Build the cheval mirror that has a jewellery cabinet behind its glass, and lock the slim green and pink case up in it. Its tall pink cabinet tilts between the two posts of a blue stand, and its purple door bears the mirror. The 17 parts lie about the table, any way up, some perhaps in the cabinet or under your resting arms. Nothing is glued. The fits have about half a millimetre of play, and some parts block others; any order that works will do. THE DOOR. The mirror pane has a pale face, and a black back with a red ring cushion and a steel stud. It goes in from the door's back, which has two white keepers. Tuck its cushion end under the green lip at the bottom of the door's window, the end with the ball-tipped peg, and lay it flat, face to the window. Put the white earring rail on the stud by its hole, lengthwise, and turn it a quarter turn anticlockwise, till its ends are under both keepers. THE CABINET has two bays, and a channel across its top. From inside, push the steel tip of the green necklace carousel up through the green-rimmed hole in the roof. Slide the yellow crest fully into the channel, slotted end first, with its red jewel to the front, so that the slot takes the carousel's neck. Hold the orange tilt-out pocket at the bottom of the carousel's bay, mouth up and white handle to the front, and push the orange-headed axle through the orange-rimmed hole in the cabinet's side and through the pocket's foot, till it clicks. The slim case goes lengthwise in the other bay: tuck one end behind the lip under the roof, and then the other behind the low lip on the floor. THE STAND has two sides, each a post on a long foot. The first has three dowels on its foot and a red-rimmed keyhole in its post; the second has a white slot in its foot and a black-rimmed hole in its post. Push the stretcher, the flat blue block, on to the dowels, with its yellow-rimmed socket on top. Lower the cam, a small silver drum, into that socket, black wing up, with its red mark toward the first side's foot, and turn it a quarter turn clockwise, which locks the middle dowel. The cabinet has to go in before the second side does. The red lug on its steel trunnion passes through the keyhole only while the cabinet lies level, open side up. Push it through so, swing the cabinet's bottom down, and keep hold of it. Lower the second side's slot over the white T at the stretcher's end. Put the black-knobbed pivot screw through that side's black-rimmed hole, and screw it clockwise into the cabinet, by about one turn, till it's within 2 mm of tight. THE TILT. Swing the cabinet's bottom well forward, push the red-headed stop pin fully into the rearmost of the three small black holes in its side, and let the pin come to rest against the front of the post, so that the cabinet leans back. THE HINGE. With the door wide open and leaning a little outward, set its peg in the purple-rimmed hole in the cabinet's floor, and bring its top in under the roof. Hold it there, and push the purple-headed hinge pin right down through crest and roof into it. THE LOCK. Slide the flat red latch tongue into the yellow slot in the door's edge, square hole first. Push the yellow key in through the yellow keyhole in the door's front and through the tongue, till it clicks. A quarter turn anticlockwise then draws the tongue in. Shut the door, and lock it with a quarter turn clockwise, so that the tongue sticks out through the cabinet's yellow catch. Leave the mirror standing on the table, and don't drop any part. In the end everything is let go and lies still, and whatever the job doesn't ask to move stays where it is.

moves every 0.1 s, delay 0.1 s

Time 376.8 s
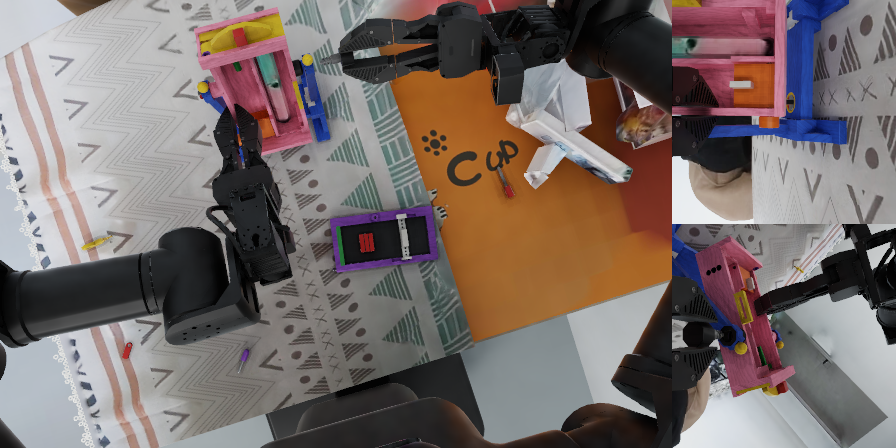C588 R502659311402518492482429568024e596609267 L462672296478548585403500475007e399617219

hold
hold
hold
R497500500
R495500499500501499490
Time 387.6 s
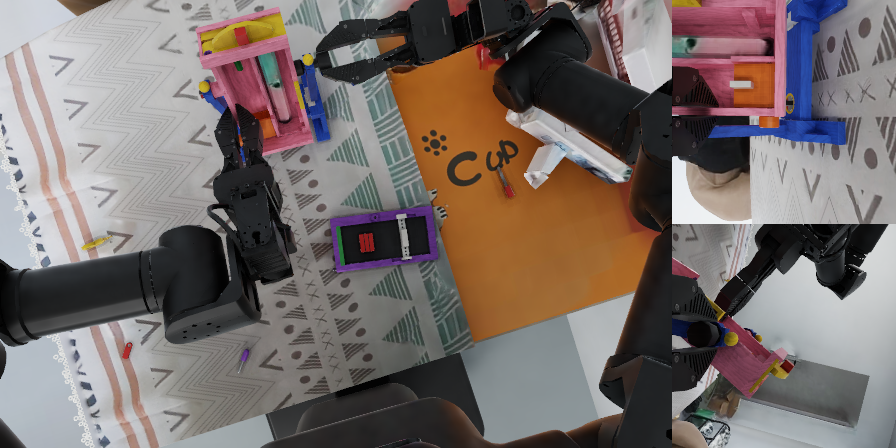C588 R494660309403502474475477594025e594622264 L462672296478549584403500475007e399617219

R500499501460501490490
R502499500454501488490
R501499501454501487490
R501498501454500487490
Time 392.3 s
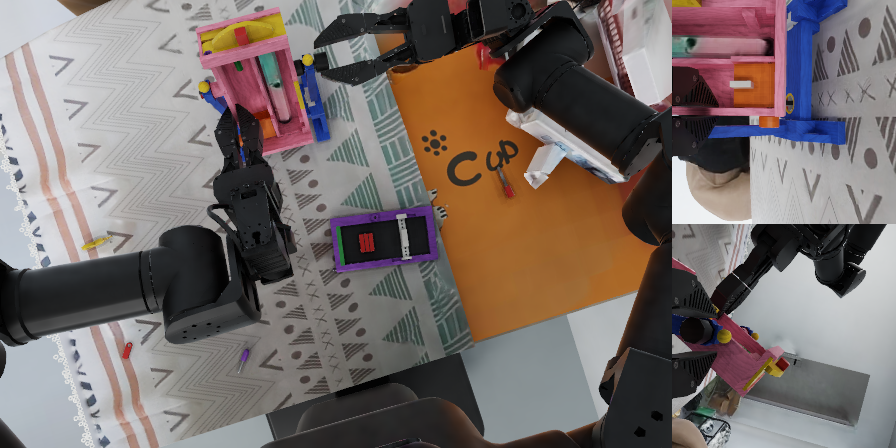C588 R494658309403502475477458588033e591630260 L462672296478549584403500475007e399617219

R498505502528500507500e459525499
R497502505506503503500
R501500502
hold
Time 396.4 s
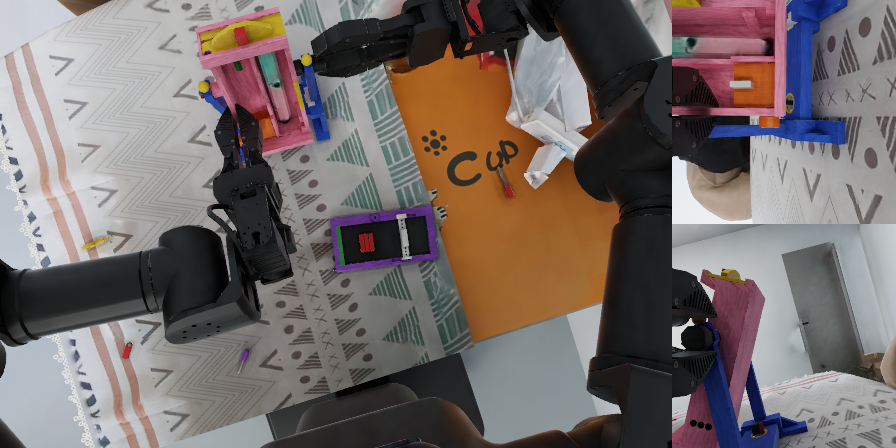C588 R492658310403501476507597475033e577619271 L462672296478549584403500474007e399617219

R499502495
R499502495
R500502495500499500500
R500503494501499500500
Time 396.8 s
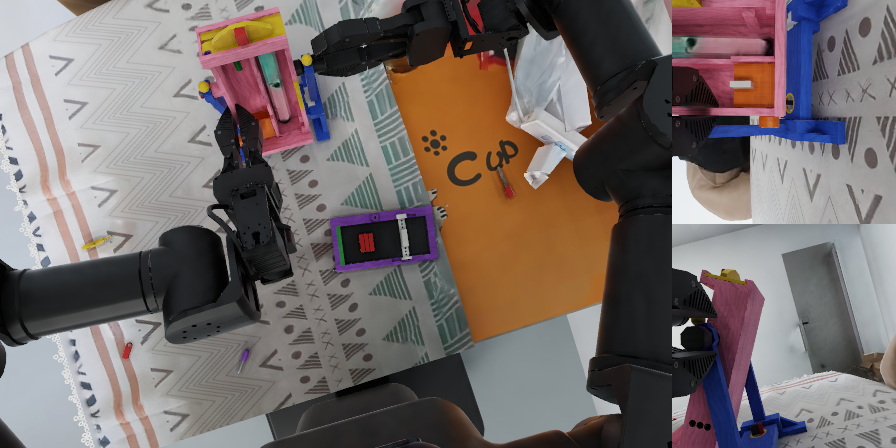C588 R492658310403501476507597475033e580619270 L462672296478549584403500474007e399617219

R501503495522499506500
R501503495543498511500
R501498490551497513500
R500499489551497512500
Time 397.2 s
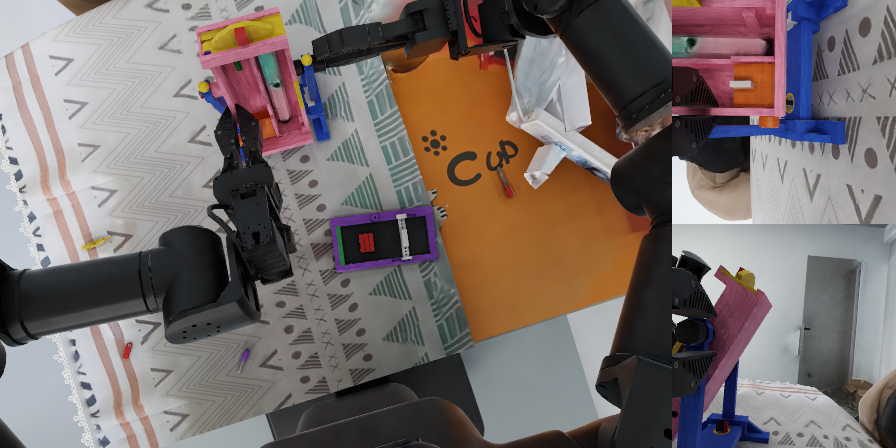C588 R492659312403501477494596528033e592621265 L462672296478549584403500474007e399617219

R501502489549498512500
R501503491549498512500
R500506491549498511500
R499505492549499512500
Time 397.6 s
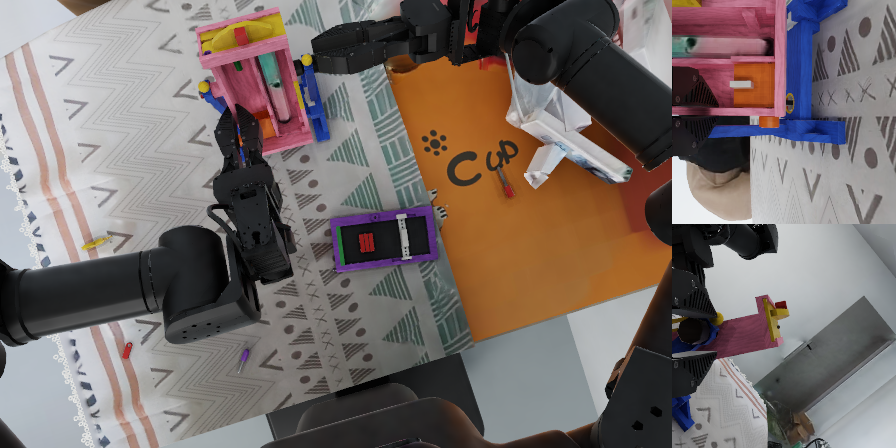C588 R493658311403502476479547586033e601625258 L462672296478549584403500474007e399617219

R499506494526499507500e497520489
R499507495504500501500e498512494
hold
R499502498
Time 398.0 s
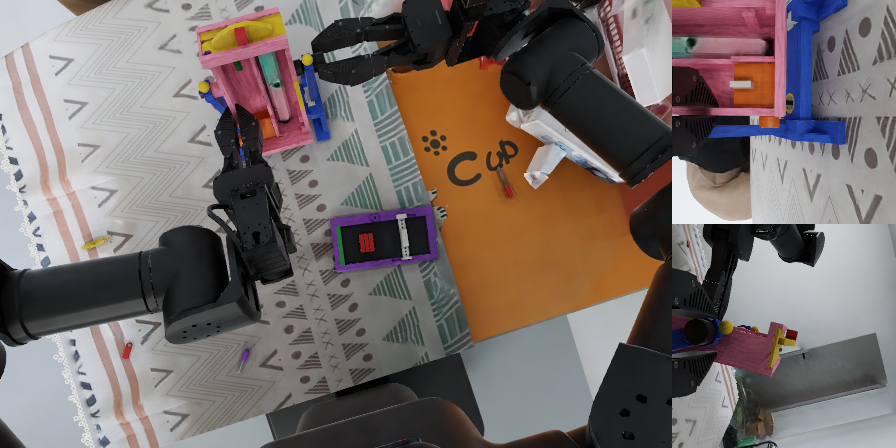C588 R492659309403501476477524594033e601630255 L462672296478549584403500474007e399617219

R499503498500500499467
R499503498500500499467
R499503499499500499475
R499503499499500499475
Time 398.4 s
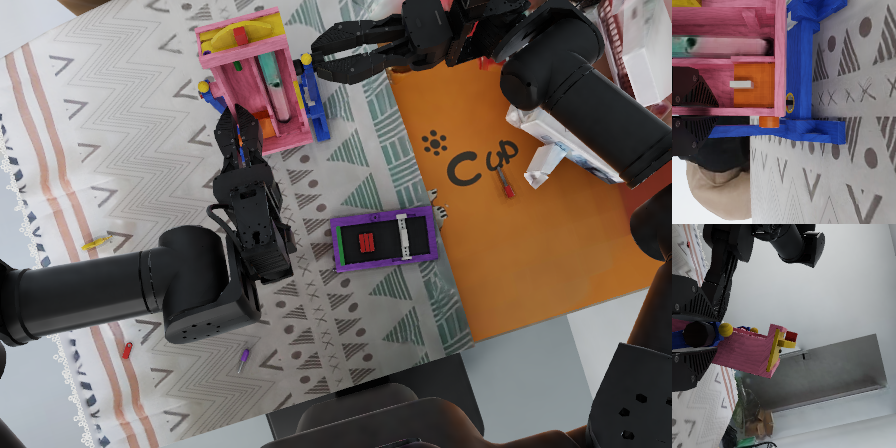C588 R492658309403501475476524594025e601629255 L462672296478549584403500474007e399617219

R499503499499500499475
R499503499481500495490
R499503499464500491490
R499503499459500488490
R499502498458500488490
R499502498459500488490e487496511
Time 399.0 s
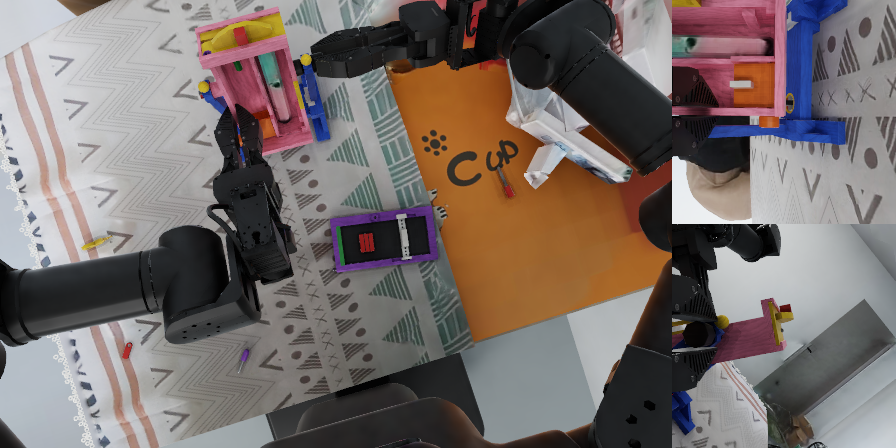C588 R493659309403500475484575564025e599626259 L462672296478549584403500475007e399617219

R498502498459500489490e479500513
R497501499458500490490
R497501499458500489490
R498501499476500493490
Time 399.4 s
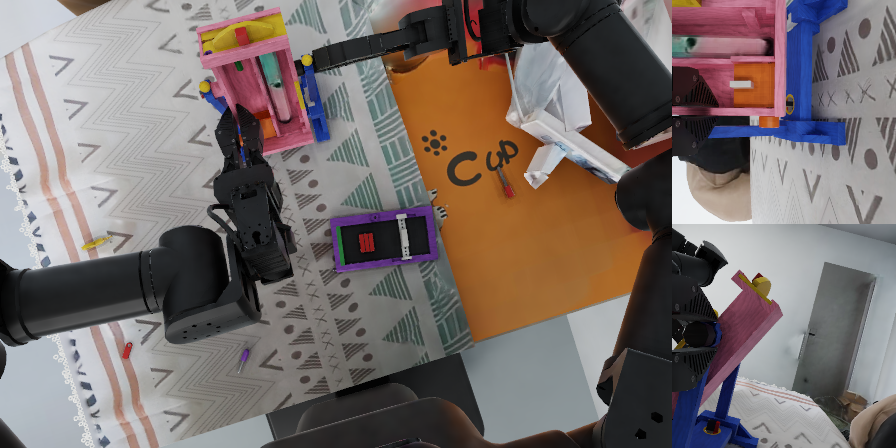C588 R492659309403501476499600509026e592624264 L462672296478549584403500475007e399617219

R498501498494499498490
R498501497
R498501497
R499501497
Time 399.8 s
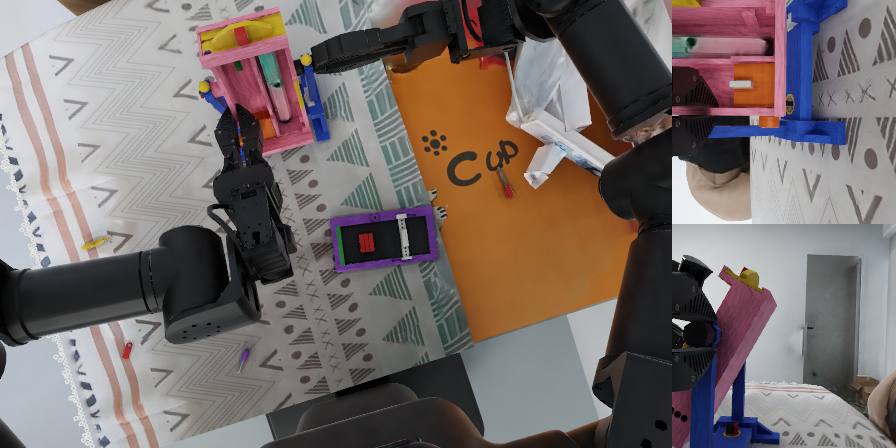C588 R492659309403501476500600503025e588623266 L462672296478549584403500475007e399617219

R499501497
R499501497
R499501497
R499501497
R499501497
R499501497
R499501498
R499501498
R500500499
R501500500
R501500500500499500514
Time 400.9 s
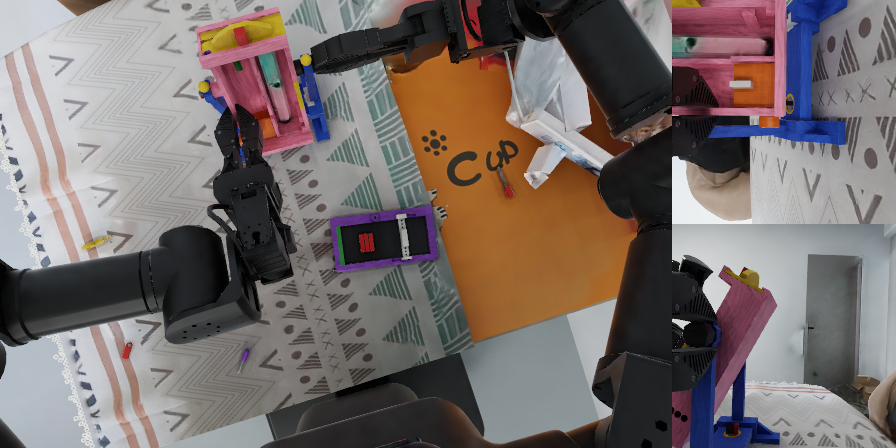C588 R492659309403501475500600503025e587623266 L462672296478549584403500474007e399617219

R500500500500500500511
R500500500500500500509
hold
R502502500
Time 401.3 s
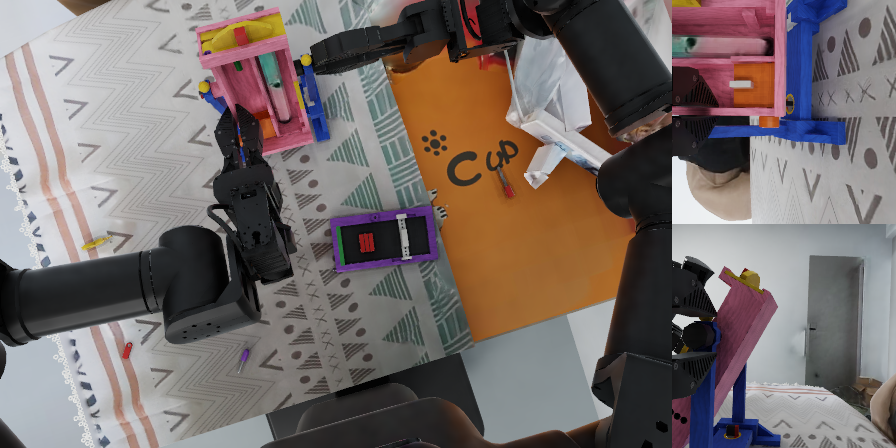C588 R492659309403501475500600504035e587623266 L462672296478549584403500474007e399617219

R501502500
R501502500
R510502502
R518502504
R515502505
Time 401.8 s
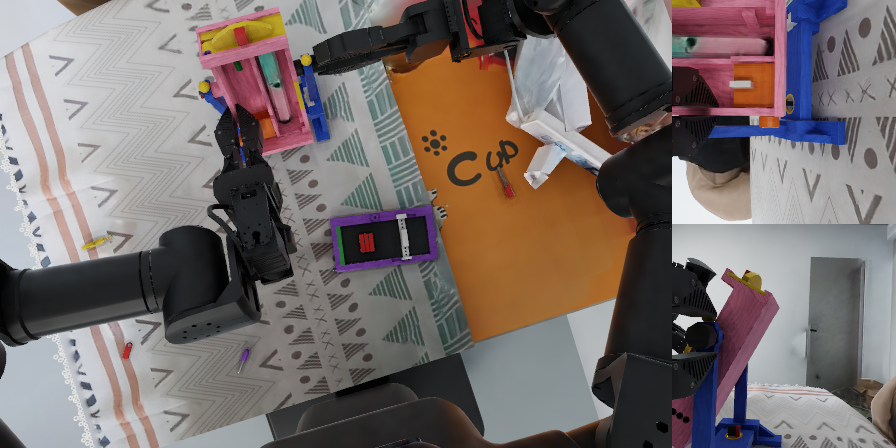C588 R495659310403500474499600504035e587623267 L462672296478549584403500474007e399617219

R513501505
R514501503
R515502504
R512502503
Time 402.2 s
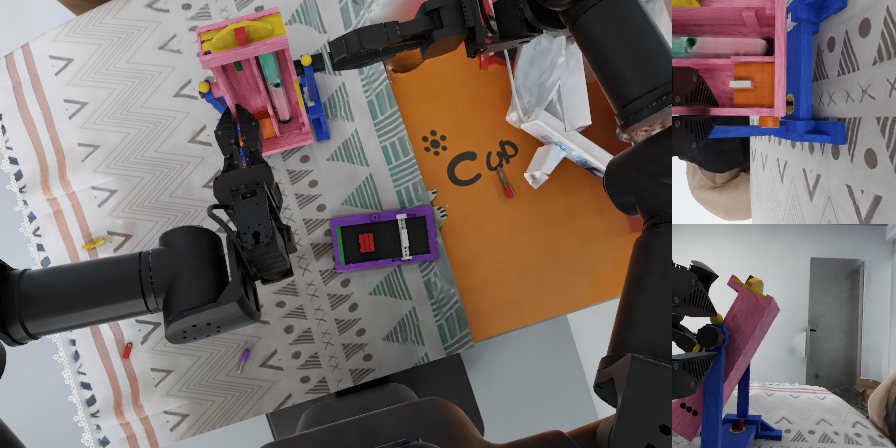C588 R499659311403500474499600504035e588621267 L462672296478549584403500474007e399617219

R510502503
R510502503
R509502503
R509502502
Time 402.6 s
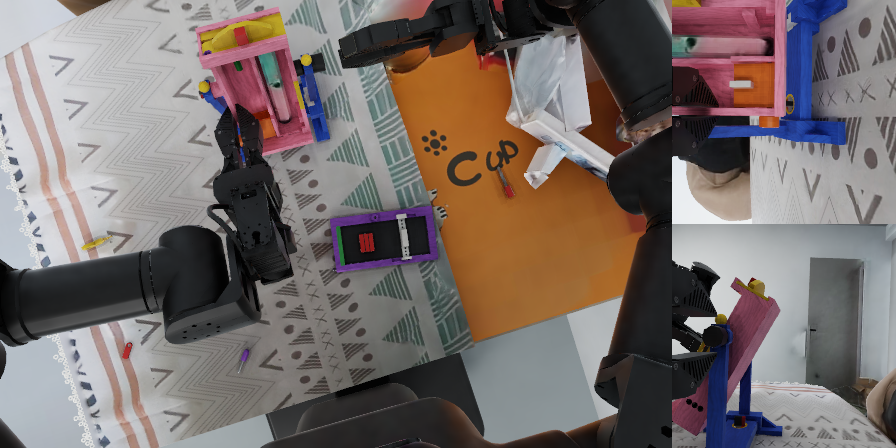C588 R502659312403500474499600504035e588620267 L462672296478549584403500474007e399617219

R509502502
R507502502e503494501
R504501501e503494501
R503502501
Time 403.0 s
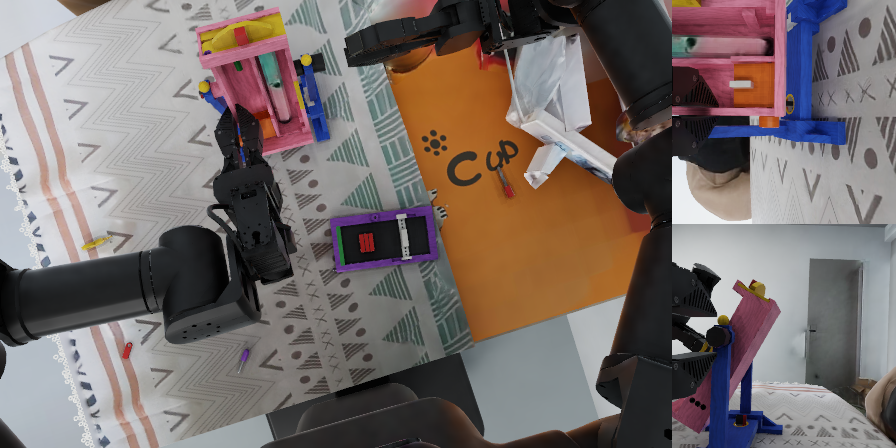C588 R504659312403500475499600503035e589619267 L462672296478549584403500474007e399617219

R502502501
R502501501
R501502500
R501502500
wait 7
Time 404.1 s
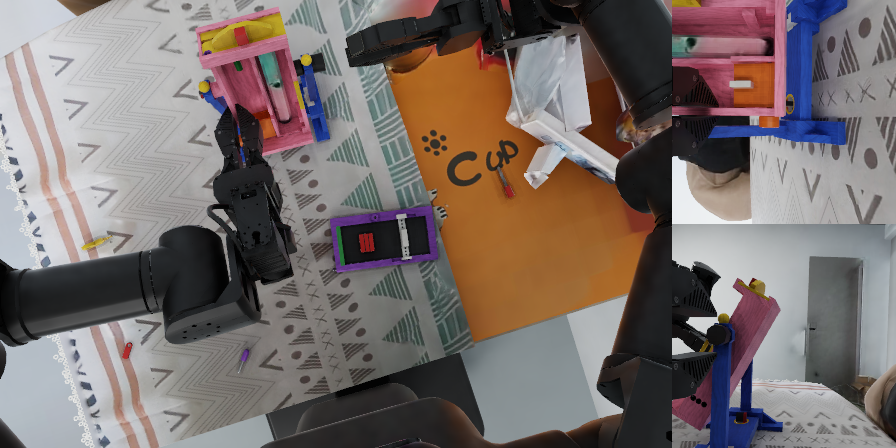C588 R504659312403501475500600504035e594618265 L462672296478549584403500474007e399617219

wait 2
R512500492506504496500
R524501483511508492500
R535502478513509491500
R532505475513508490500
R530508474512508490500
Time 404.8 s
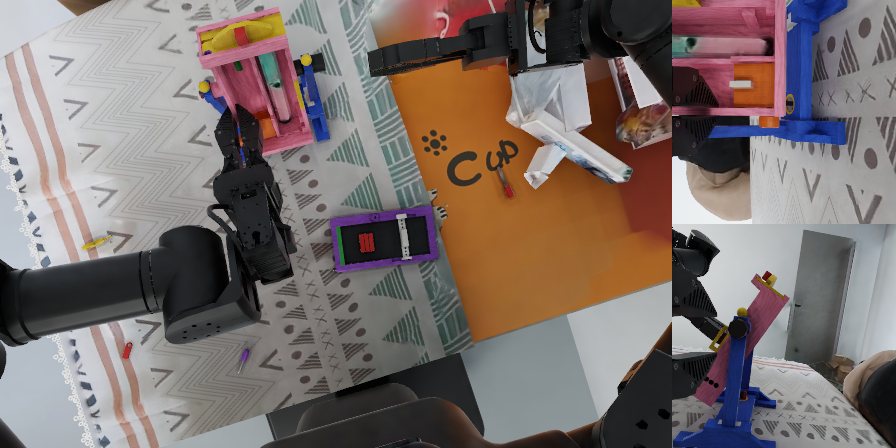C588 R515660306402517489514597521035e614613252 L462672296478549584403500474007e399617219

R530509474512508490500
R518507482507504494500
R518508482506504494500
R523511481511507492500
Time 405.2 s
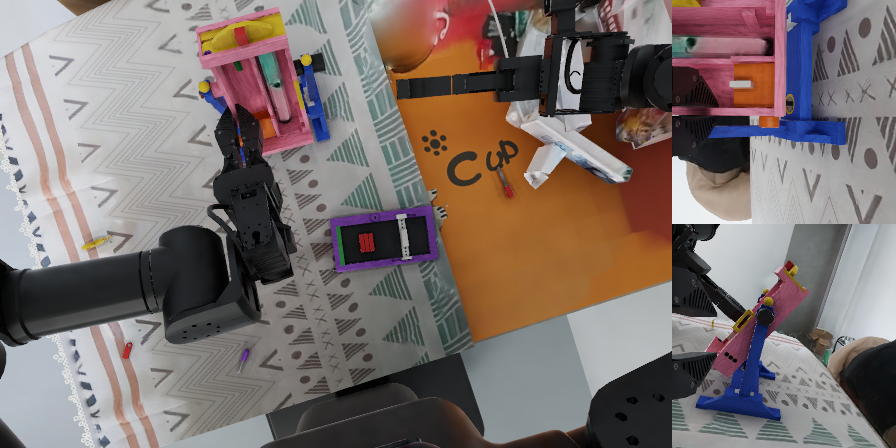C588 R523662300404527502526591533035e627600238 L462672296478549584403500474007e399617219

R519510483507505493500
R518511480506504493495
R523510481510507491495
R519509483506505493500
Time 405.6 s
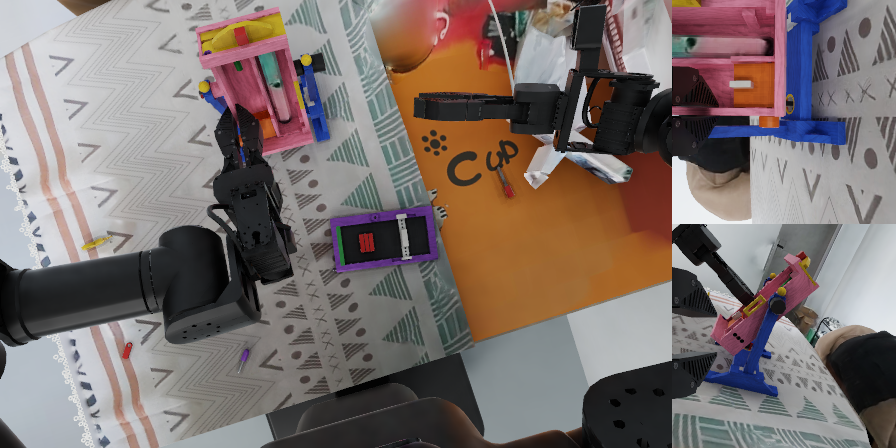C588 R533666294409537517541581542032e632588229 L462672296478549584403500474007e399617219

R518510482506504494500
R523512482511507492500
R518511483506505494500e499477491
R517511482506505494500e497481494
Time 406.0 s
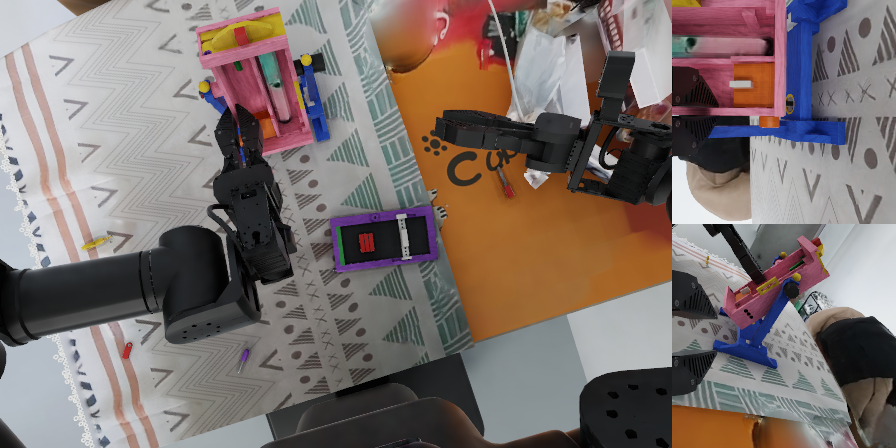C588 R540670288414543527551572547030e633578222 L462672296478549584403500474007e399617219

R523512482511507492500
R518512481505505495500
R518513482505505494500
R524513483511507491500
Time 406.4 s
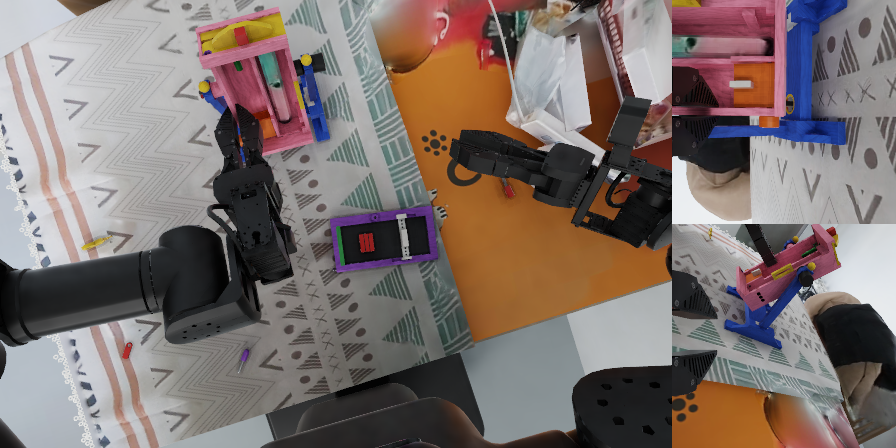C588 R548673283421546541561559552030e632573220 L462672296478549584403500474007e399617219

R518512483506505495500
R518513482505506495500
R522514483510507492500
R517515482506505495500
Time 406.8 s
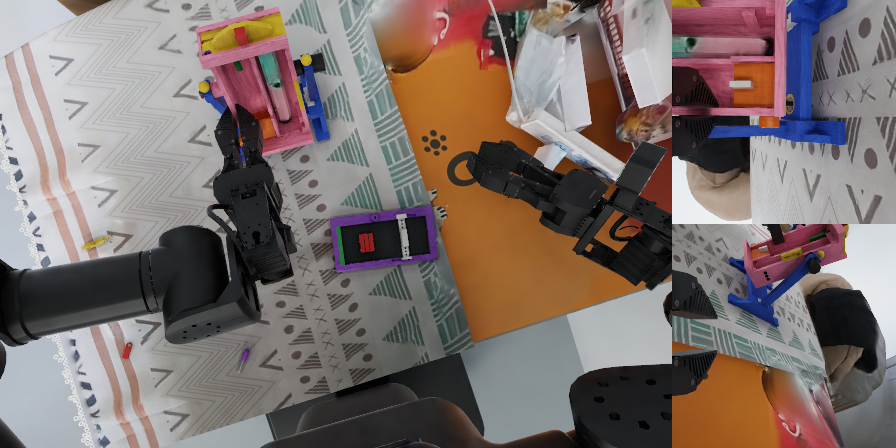C588 R557677277431547555572545553030e633576220 L462672296478549584403500474007e399617219

R518516483506505495500
R522516482510507492500
R517516482506505494500
R516516482506505495500
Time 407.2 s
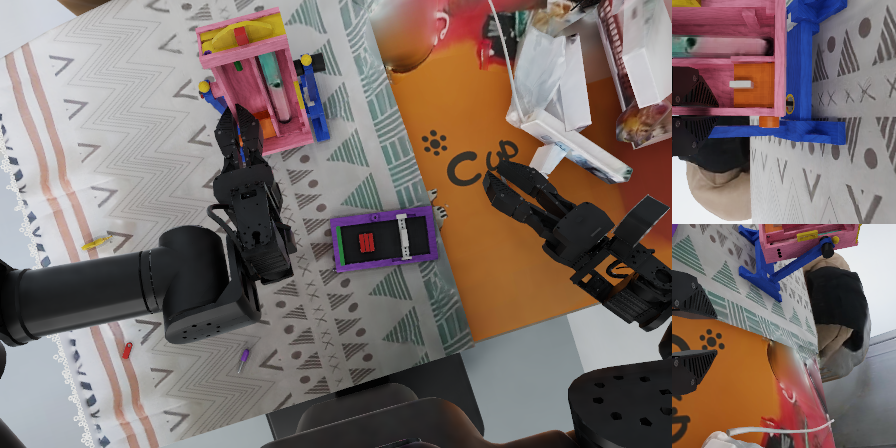C588 R565683271440546565580532551030e634585221 L462672296478549584403500474007e399617219

R522516483510507493500
R515516484506504495500
R514517485506503495500
R517516486509505494500
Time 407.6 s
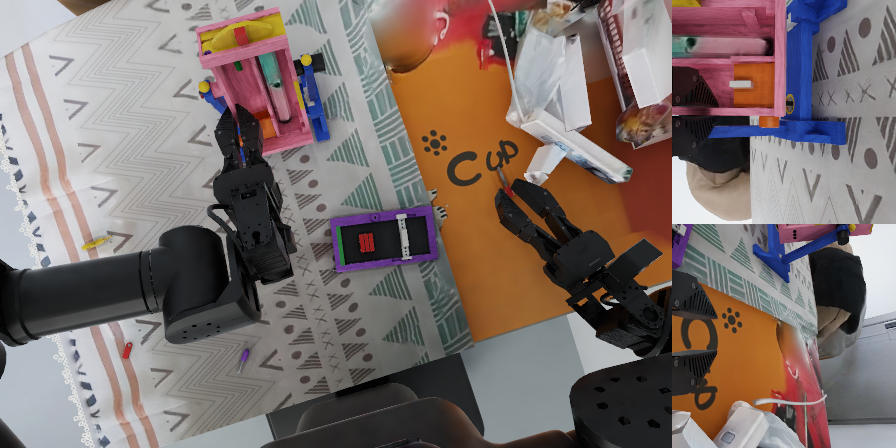C588 R573687266451542576587518546030e634596223 L462672296478549584403500474007e399617219

R514518485508504494500
R505510492504501497500
R504508494503501498500
R508509493504502497500
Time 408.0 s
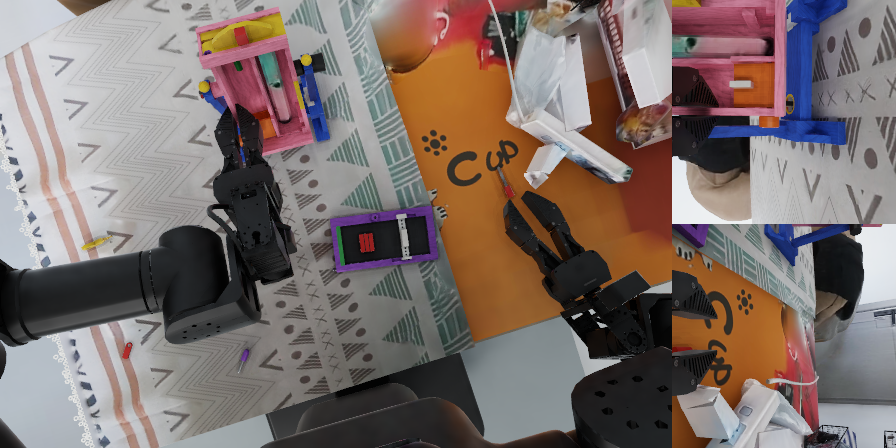C588 R579692262458538582590509542030e632607226 L462672296478549584403500474007e399617219

R505510492504501497500
R504508495503501498500
R503507496502501499500
R502505496502500499500
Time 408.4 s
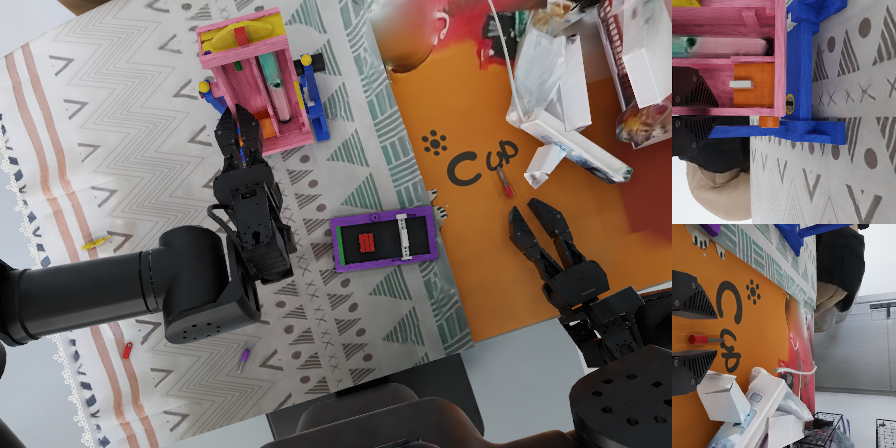C588 R582695260462536585592504540030e630612227 L462672296478549584403500474007e399617219

R501504496502500499500
R502505497502501498500
R502505497503501498500
R501503498e501505493
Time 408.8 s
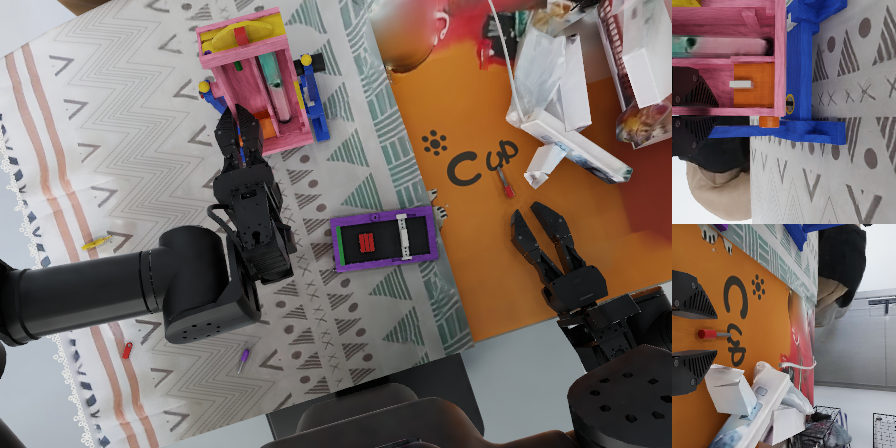C588 R583697258464534587593500538030e630615227 L462672296478549584403500474007e399617219

R499502499e502502493
R502502498
hold
hold
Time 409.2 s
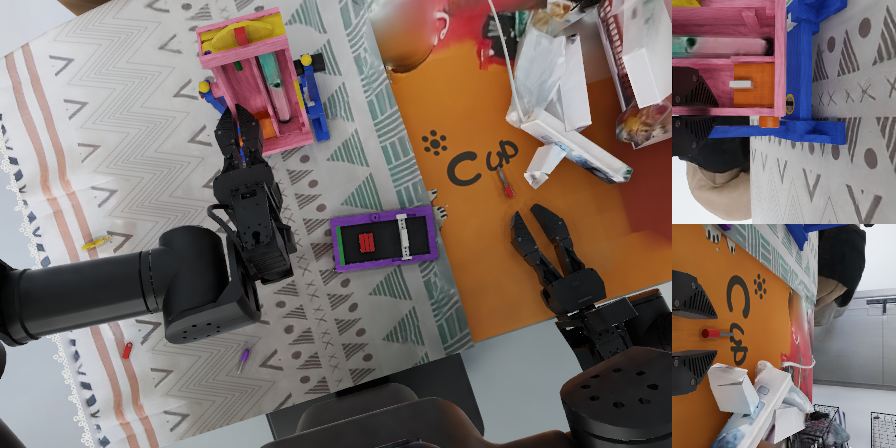C588 R583697258464534587593500538030e630616226 L462672296478549584403500474007e399617219

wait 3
R493504512
R488509524
R488508525
R491506519
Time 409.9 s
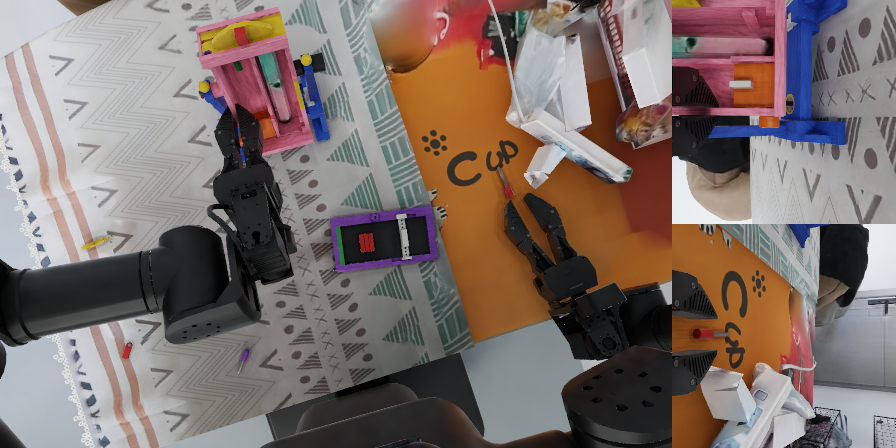C588 R580700265464534587592500538030e629617226 L462672296478549584403500474007e399617219

R494505515
R494505513
R496503507
R498501502
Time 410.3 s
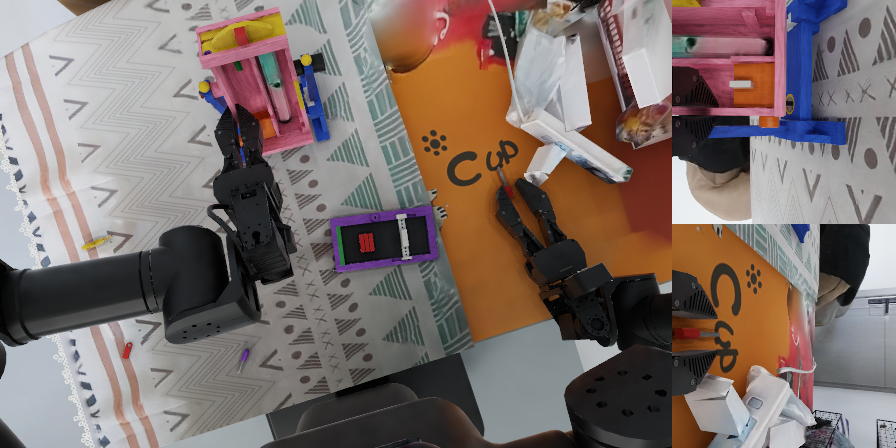C588 R578702270464534587592500538030e628618228 L462672296478549584403500474007e399617219

R500501500500499500469
R500501500500499500469
R501500500500500500479
R500500500499501500490
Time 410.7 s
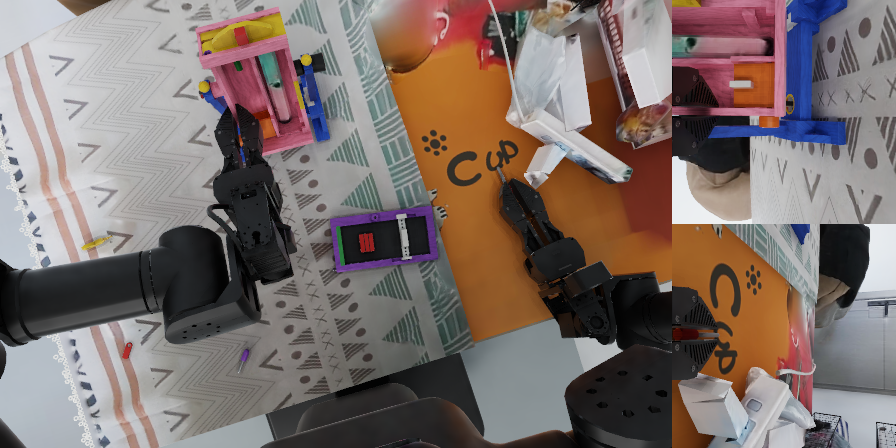C588 R578702270463534587592500539010e628618228 L462672296478549584403500474007e399617219

R500500500499500501490
R501500499500500500490
R502491500
R500483500
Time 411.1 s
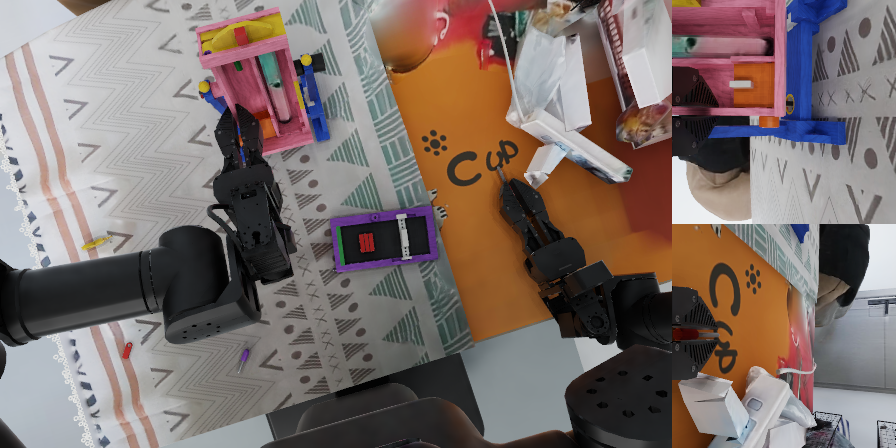C588 R578701270464534587592500539010e629616228 L462672296478549584403500474007e399617219

R501477501
R500477500
R500486500
R500495500
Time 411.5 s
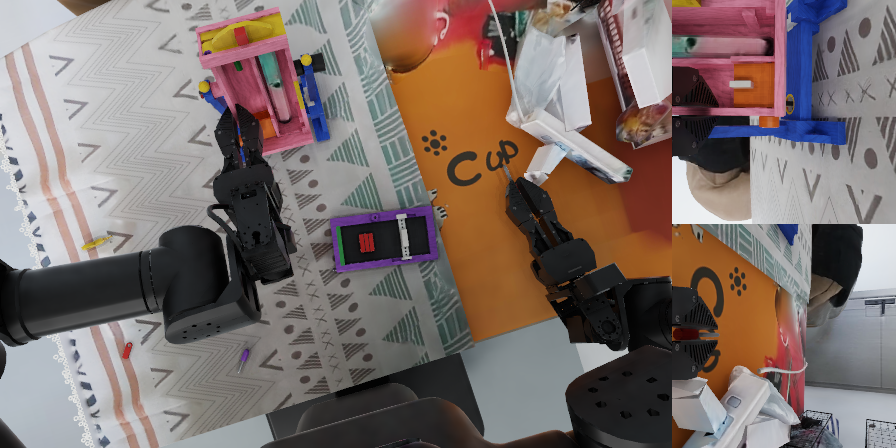C588 R578693270464534587592500538010e631610227 L462672296478549584403500474007e399617219

hold
hold
R487497506500492501490
R473495513499485501490
R483495513500490500490
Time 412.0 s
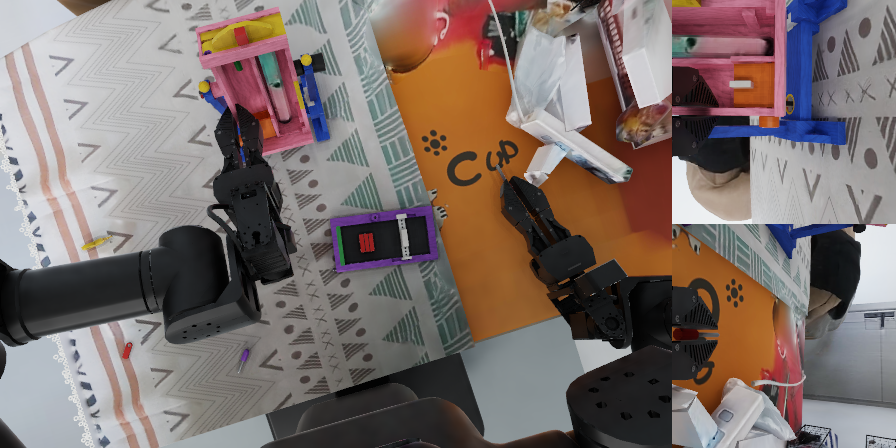C588 R571693271453535581587502549011e631607227 L462672296478549584403500474007e399617219

R482493514501490501490
R473495516500485501490
R482494515501490501490
R481493515501490501490
